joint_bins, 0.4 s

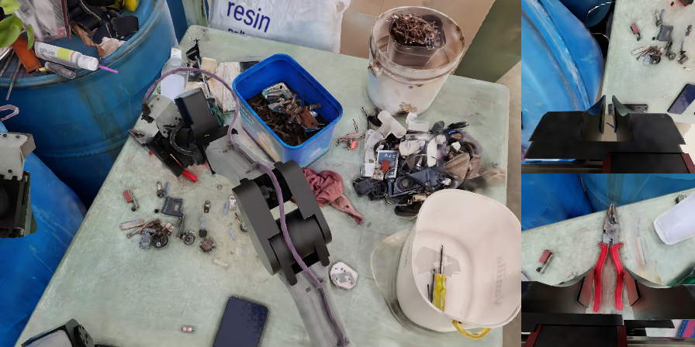R joints 36 136 101 -8 -24 -20, 448 165 21, 31 72 -62, 92 -40 -1, 60. L joints 32 66 67 -70 13 30, 190 327 181, 42 0 -91, 0 -100 0, 13. Camera -25 -88 815, 49 5 -87, 11 -99 0

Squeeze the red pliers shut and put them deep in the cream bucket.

129 105 133 102 131 134 56 128 128 128 128 128 128 38
